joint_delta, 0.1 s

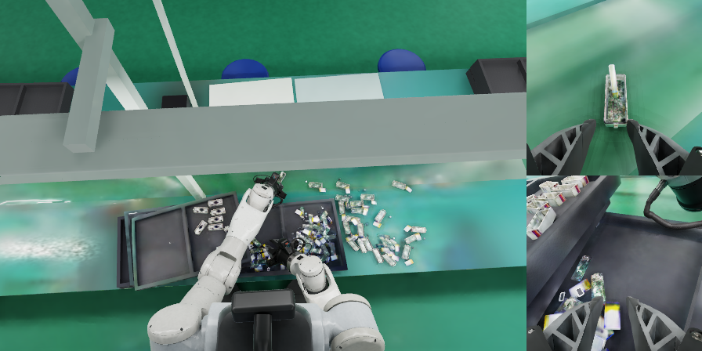R joints -126 -76 77 -124 2 37 21, 271 -36 90, 54 55 -64, 54 -81 -23, 26. L joints 58 -102 -64 -42 5 35 -9, 555 -86 14, 53 -36 -77, -58 -82 -1, 31. Camera 78 -1 1315, 37 -2 -93, -6 -100 0

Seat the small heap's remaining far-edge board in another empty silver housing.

R500500500500500500500501 L550527511360505579486501
